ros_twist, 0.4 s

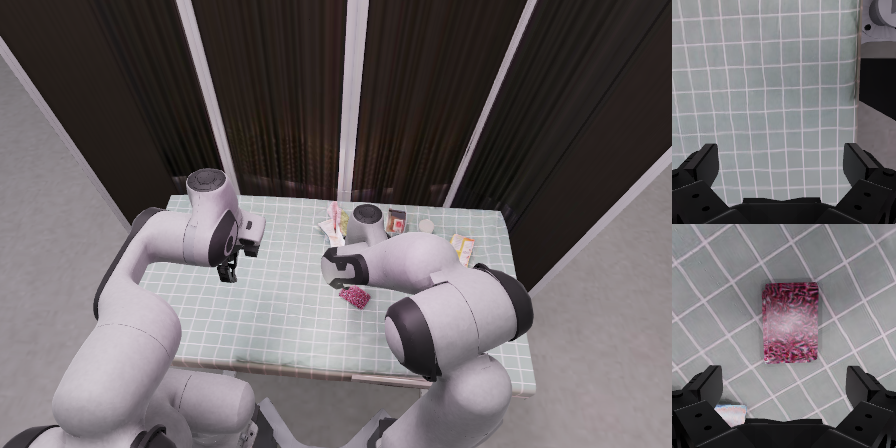R 434 -62 112, 0 3 -100, -86 51 1, 85. L 331 238 315, 2 0 -100, -100 3 -2, 85. Camera -143 -30 1227, 56 3 -83, 10 -99 3

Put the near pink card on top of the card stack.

right_twist: {linear: {x: 0.000, y: 0.000, z: -0.006}, angular: {x: 0.01, y: 0.01, z: 0.00}}
right_gripper: {position: 0.085}
left_twist: {linear: {x: 0.000, y: 0.000, z: 0.000}, angular: {x: 0.00, y: 0.00, z: 0.00}}
left_gripper: {position: 0.085}
